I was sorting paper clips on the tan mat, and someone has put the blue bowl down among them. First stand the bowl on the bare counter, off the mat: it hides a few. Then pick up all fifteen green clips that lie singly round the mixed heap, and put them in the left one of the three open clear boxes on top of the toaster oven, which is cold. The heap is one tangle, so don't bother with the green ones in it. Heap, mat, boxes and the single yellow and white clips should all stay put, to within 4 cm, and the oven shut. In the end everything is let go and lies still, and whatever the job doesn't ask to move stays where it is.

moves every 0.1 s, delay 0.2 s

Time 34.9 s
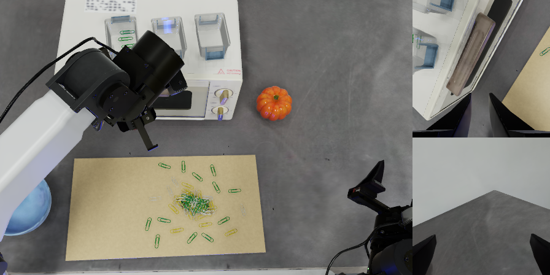C565 R600665311536507593588530464088 L478656331491590543553540426016

L505551450484467490500
L506553454485468490500
L508556459486470490500
L509558463487472491500
L508559471490476492500
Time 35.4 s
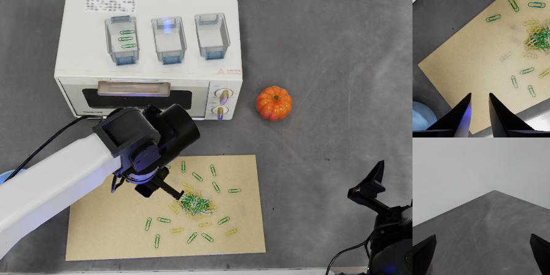C565 R600665311536507593588530464088 L481682306491599512588514454016

L507559477492480493500
L505548487496487495500
L504538494498493497500
L502520499
L500508500
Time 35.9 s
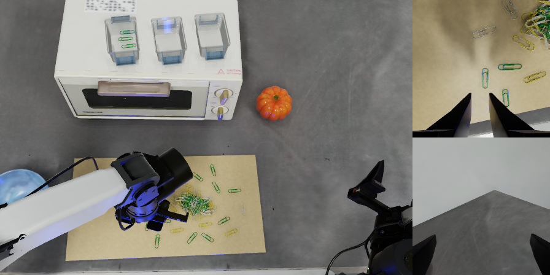C565 R600665311536507593588530464088 L484708295499600498598500479016

L498501501
L497501500
L496501500
L496501500
L496501500
L497501500
L497500500
hold
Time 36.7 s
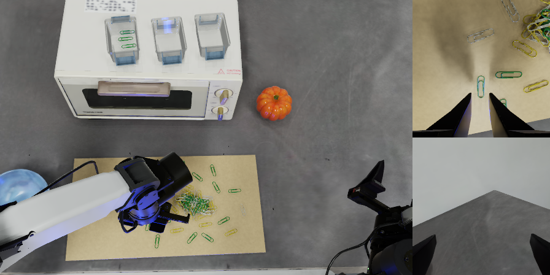C565 R600665311536507593588530464088 L484709295500600499598500479016

hold
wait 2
L501507499
L502514497
L503515498
L504512500
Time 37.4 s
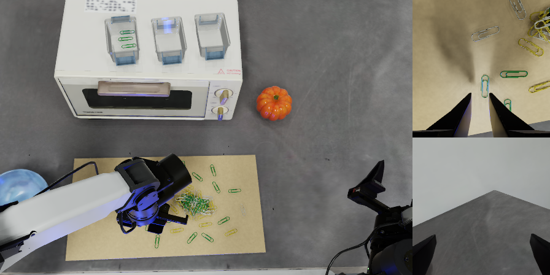C565 R600665311536507593588530464088 L483712294498600498598502479016

L503509502
L503507501
L503507501501500499483
L503506502501500499483
L507506501500500497494
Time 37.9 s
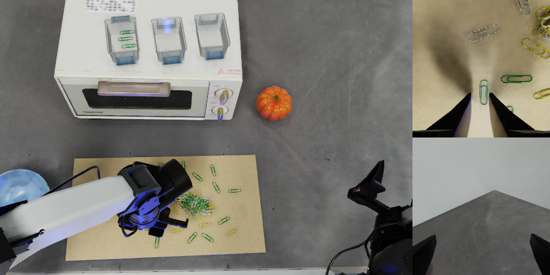C565 R600665311536507593588530464088 L482714294496600499598504479007

L507506501500500497494
L507506501500500497494
L507492501500500497494
L507477501
L506479500
L503488499
L501498498
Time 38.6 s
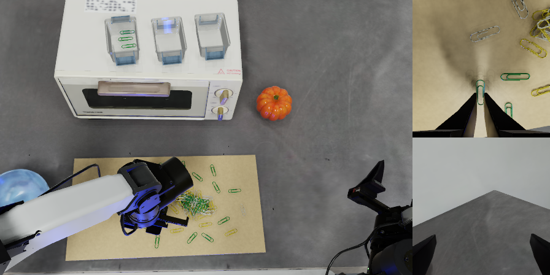C565 R600665311536507593588530464088 L484709295498600500598502479006

L502498499
L503498499
L502498499
L502499500
hold
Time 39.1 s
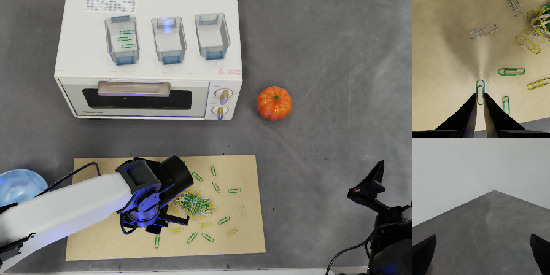C565 R600665311536507593588530464088 L484709294498600499598502479006

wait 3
L500484502501501500494
L499469504502503501494
L496451513505510504494
L491442520509516507494
L488439529512522510494
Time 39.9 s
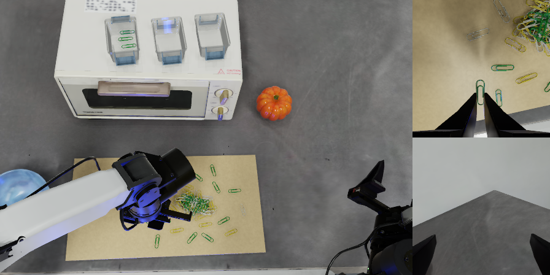C565 R600665311536507593588530464088 L485698297499600502597501475006

L485440534513525512494
L485445540515528513494
L485449544516530514494
L486453549516531514494
L487455553516531514494
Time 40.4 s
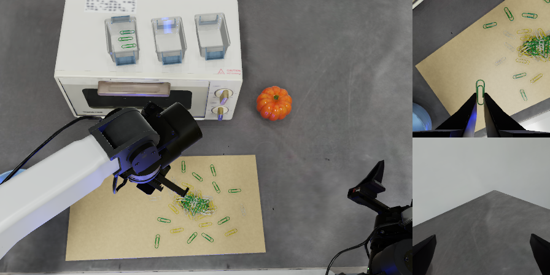C565 R600665311536507593588530464088 L482669315492596526580522444006

L488459557516531514494
L489462560516531513494
L491468564515528512494
L493472567514526511494
L493484569511522509494
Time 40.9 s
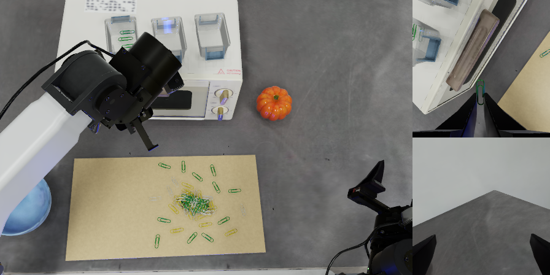C565 R600665311536507593588530464088 L476648341495585553543549425006

L495492570508518507494
L498509560504512504494
L499523549501506502494
L502528531500504500494
L503527519
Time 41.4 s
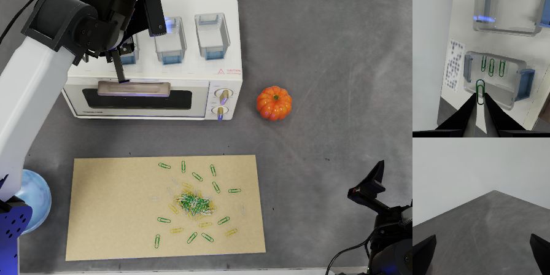C565 R600665311536507593588530464088 L470647371499578562522561424006

L504519509
L504510505
L502503504
L502501503
L502502502
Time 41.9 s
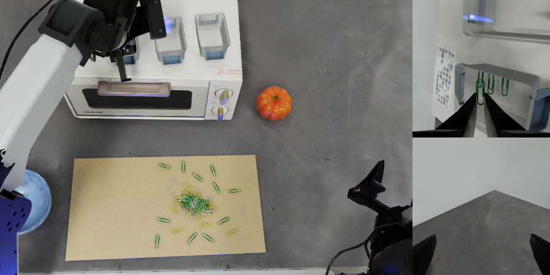C565 R600665311536507593588530464088 L470655375500578562521561423006

L502502502
L502501502
L502501502
L501501502
L501502501
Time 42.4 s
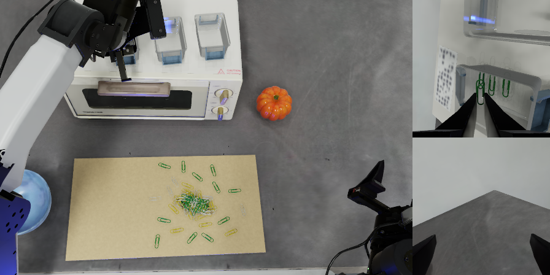C565 R600665311536507593588530464088 L471655375500578562521561423006

hold
hold
hold
hold
L500498500499500500514
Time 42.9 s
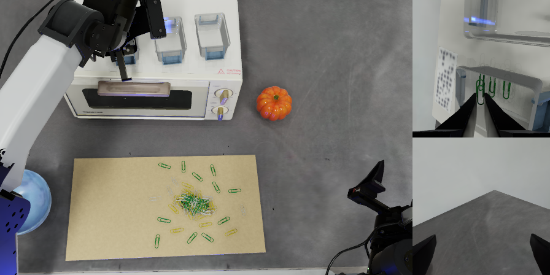C565 R600665311536507593588530464088 L471656375501578562521561423006

L500497500499500500506
L500486497
L501477493
L503472471
L505474450
L508488434495492499500
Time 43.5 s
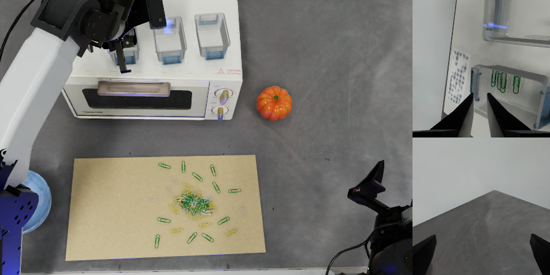C565 R600665311536507593588530464088 L472647372502578563520561423012

L508500428493484496500
L508519428489476494505
L507527430488472492505
L506534433487468491500
L506537435486466490500
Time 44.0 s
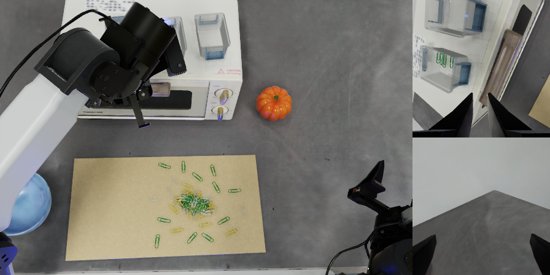C565 R600665311536507593588530464088 L479649339495586552540549422016

L506542439485464489500
L508546440485463488500
L509550444485463489500
L510552447485464489500
L510555454487466489500
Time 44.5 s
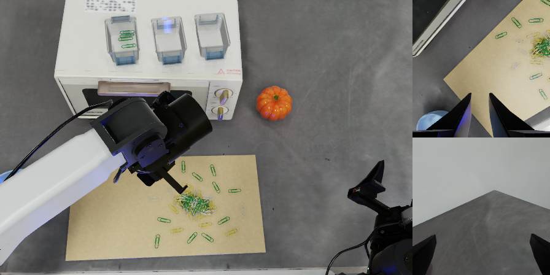C565 R600665311536507593588530464088 L484670309488596524580524446016

L510557457488468489500
L510560466490472491500
L509561472492476492500
L507550484496484494500
L505540493499491496500
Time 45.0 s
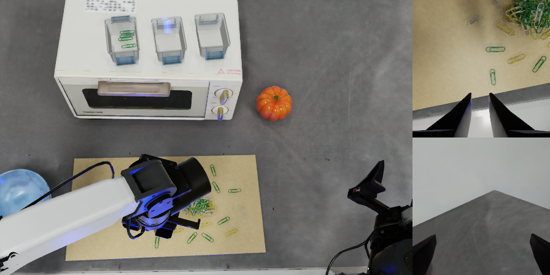C565 R600665311536507593588530464088 L487700288495600500599505485016

L503521500501496499500
L500508501
hold
L498500501
L497500501
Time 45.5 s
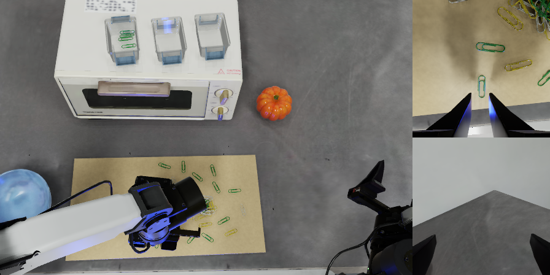C565 R600665311536507593588530464088 L489710286500600499600500492016

L497500501
L498500501
hold
hold
hold
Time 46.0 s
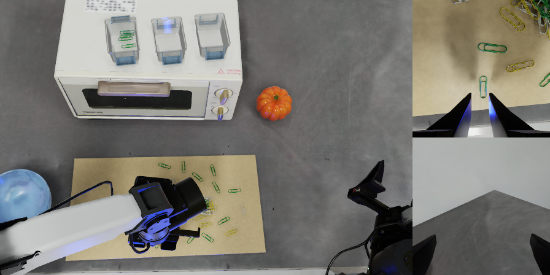C565 R600665311536507593588530464088 L489710286498600499600502493016

hold
L501506499
L502513497
L502515498
L501514499
L501510500
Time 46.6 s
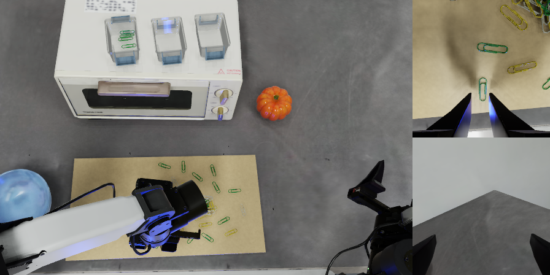C565 R600665311536507593588530464088 L489713286498600499600502493016

L500508500
L500507500500500499483
L500506500500500499483
L504506500499500498494
L505506500499500498494
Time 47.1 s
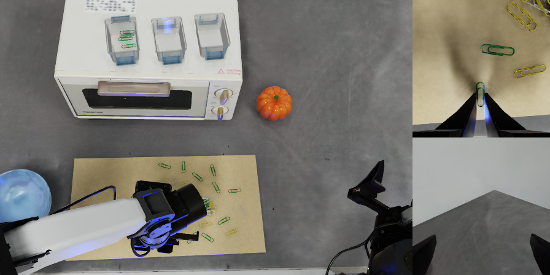C565 R600665311536507593588530464088 L488714286496600500600504493006

L505506500499500497494
L505491500
L505477500
L503480499
L499490498
L498499498
hold
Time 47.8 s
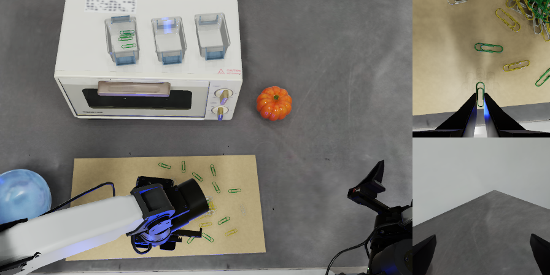C565 R600665311536507593588530464088 L489709286498600500600502493006

hold
hold
hold
hold
hold
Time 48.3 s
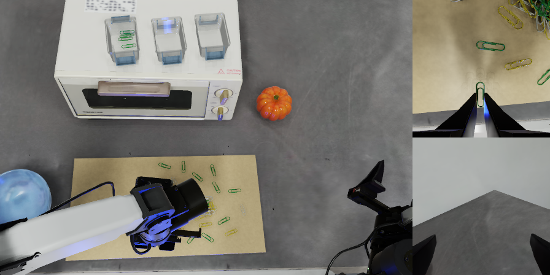C565 R600665311536507593588530464088 L489709286499600499600501493006

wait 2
L499484502501502501494
L499467505502504502494
L496447517506511504494
L491437526509517507494
L486436536512523510494
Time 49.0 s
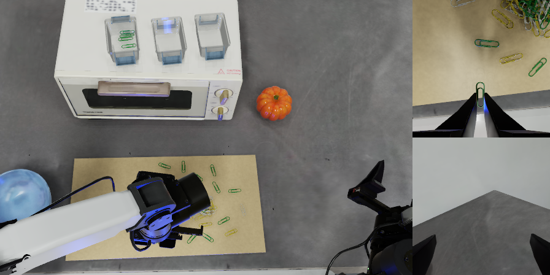C565 R600665311536507593588530464088 L490698288498600501599502487006

L484439541514527512494
L484445547515531513494
L484448551516533514494
L485452556517534514494
L485454559517534515494
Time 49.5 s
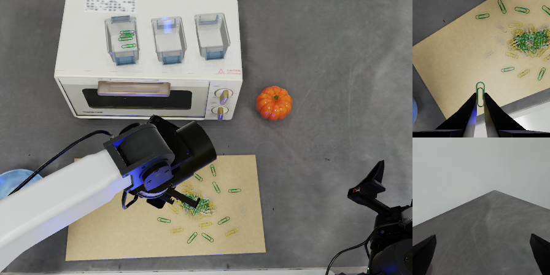C565 R600665311536507593588530464088 L485668309490596525584521451006

L487459563516534514494
L488462566516533513494
L490468569515531512494
L492471572514529510494
L493481574511524508494
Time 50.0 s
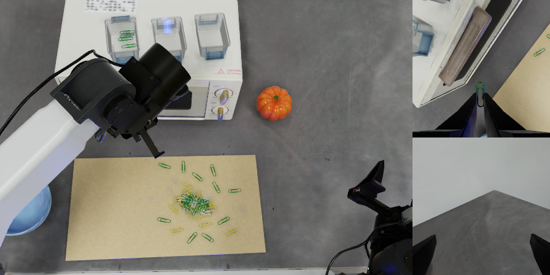C565 R600665311536507593588530464088 L476649338493585552546549426006

L495489575509521506494
L498506566505513503494
L500518555502507501494
L504526534501504499494
L504527520
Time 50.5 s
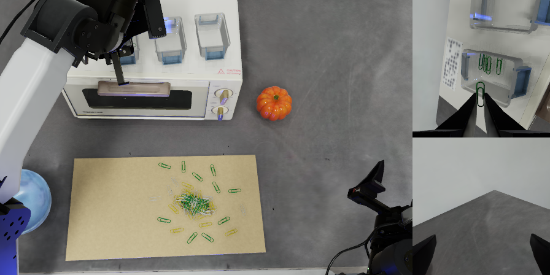C565 R600665311536507593588530464088 L470647370498579562522560423006

L506517511502501498494
L506507507503501497494
L504501504502500497494
L504498503502500497494
L504498503
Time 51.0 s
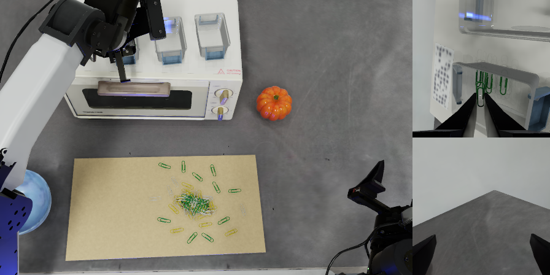C565 R600665311536507593588530464088 L470656374499579561520560422006

L504498503
L504499503
L504499503
L503499502
L502500501
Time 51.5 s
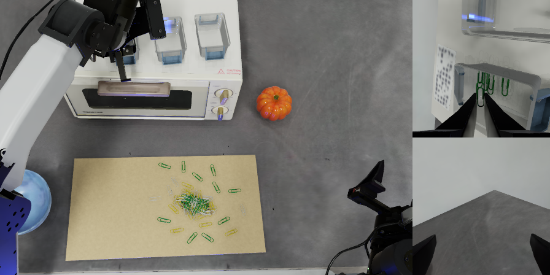C565 R600665311536507593588530464088 L470656375500579562521561423006

hold
hold
hold
hold
L500499500500500500514
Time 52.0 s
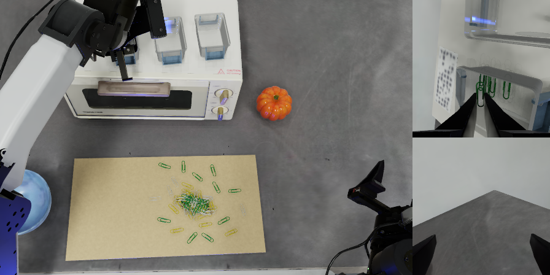C565 R600665311536507593588530464088 L471656375501578562522561424006

L500497500500500500506
L501486497
L502476495
L504472475
L506474457497500502500
L510486440494503503500
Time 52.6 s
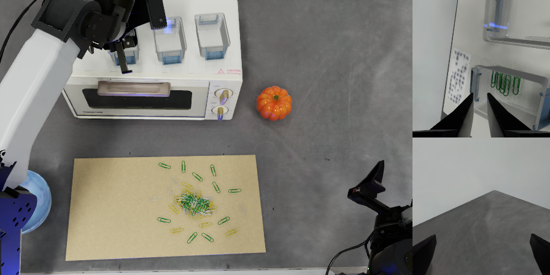C565 R600665311536507593588530464088 L472647373502577563522561424012

L511498433492504503500
L512517432489505504505
L513529435487506505505
L513537440485508505500
L513540443484509505500
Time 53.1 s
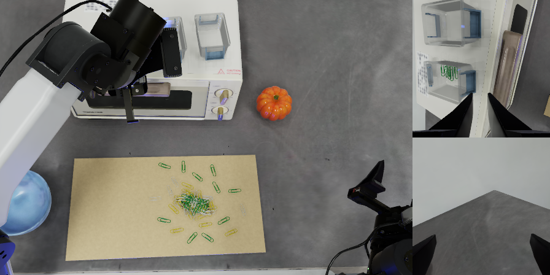C565 R600665311536507593588530464088 L480649342503586551513550415016

L514544445483509504500
L514547447482510504500
L513551452482510504500
L513553455483510504500
L513556459484509504500
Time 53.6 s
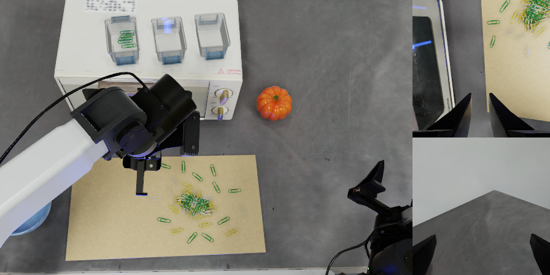C565 R600665311536507593588530464088 L487671317502597524496525403016

L512559463485509503500
L510561471487508503500
L509561476489507502500
L507550485493505501500
L504539492496504500500
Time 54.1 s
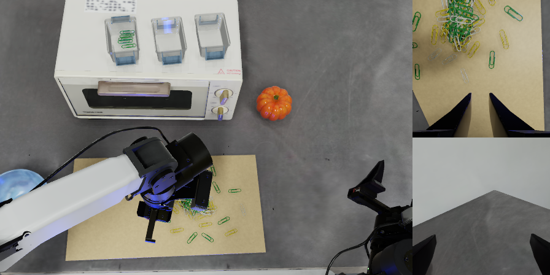C565 R600665311536507593588530464088 L492700300498600501484501401016

L502520498
L501507499
hold
L499501498
L499501498
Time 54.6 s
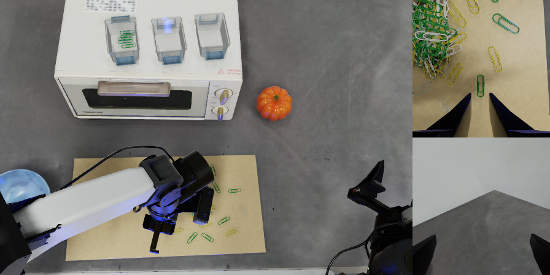C565 R600665311536507593588530464088 L493709299499600499482499402016

L499501498
L498501498
hold
hold
hold
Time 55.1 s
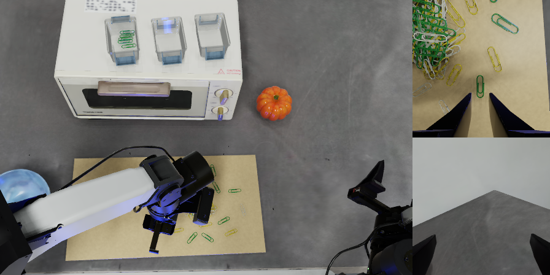C565 R600665311536507593588530464088 L493710299499600498480498402016

hold
hold
L499507501500499500500
L499513502
L500515503
L501512503
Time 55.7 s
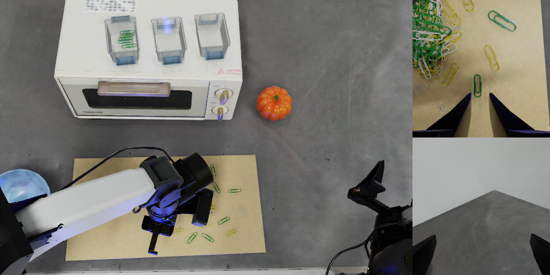C565 R600665311536507593588530464088 L492712298498600497480497402016

L502509502
L502508502
L502507502501499499483
L502507502501499499483
L501507498499499499494
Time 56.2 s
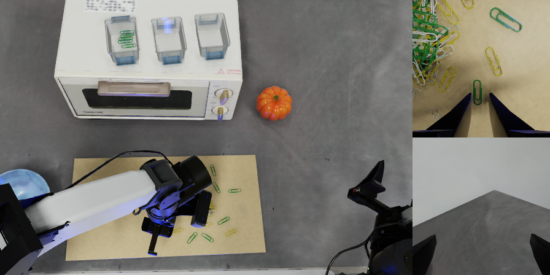C565 R600665311536507593588530464088 L492714299498600500481499402006

L501506498499499500494
L501506498498499500494
L501492498
L501477498
L500479498
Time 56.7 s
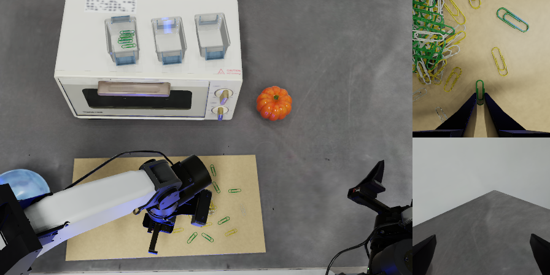C565 R600665311536507593588530464088 L492714299498600499481499402006

L500488500
L500497500
L501497501
L502497501
L501498501
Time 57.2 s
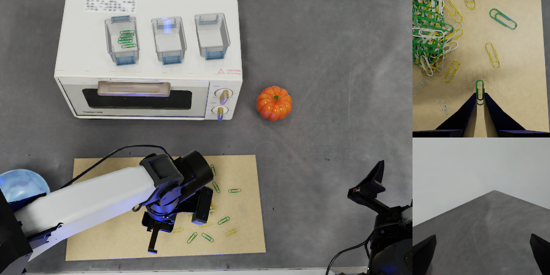C565 R600665311536507593588530464088 L492709298498600497481497402006

L501498501
L501498501
L501499501
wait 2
L500484503502499499494
L499469504
L495451513506496499494
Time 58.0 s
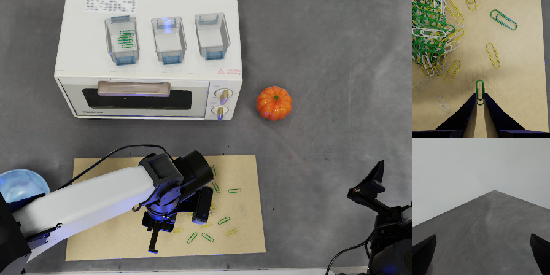C565 R600665311536507593588530464088 L492708299499600498482498402006

L490442519509494500494
L486439528513492499494
L484441533515491499494
L483445539516490499494
L483447543517490498494
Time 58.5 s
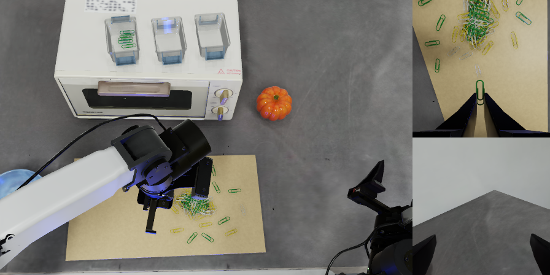C565 R600665311536507593588530464088 L490680309504599514491515402006

L482450547518489498494
L482453550518489498494
L482458554518490498494
L482463557517490498494
L483468562516491498494
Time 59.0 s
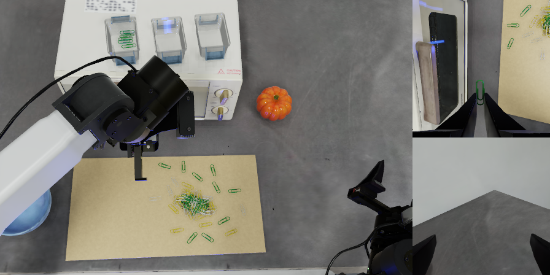C565 R600665311536507593588530464088 L483655331505591542509542410006

L484472566515492498494
L484484568512494500494
L485492569509496500494
L488509559505498501494
L492522549
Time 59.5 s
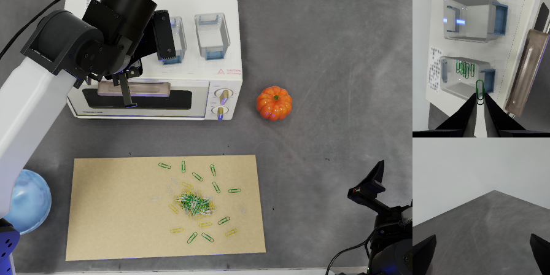C565 R600665311536507593588530464088 L474643362502579561522559423006

L498527531
L500527519
L501519509
L501509506
L500503504
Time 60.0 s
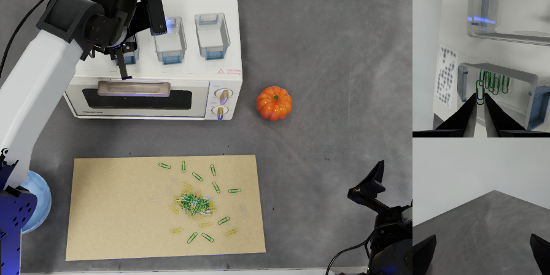C565 R600665311536507593588530464088 L471655374500580560522559422006

L501501504
L500501503
L500501503
L500501503
L500501503
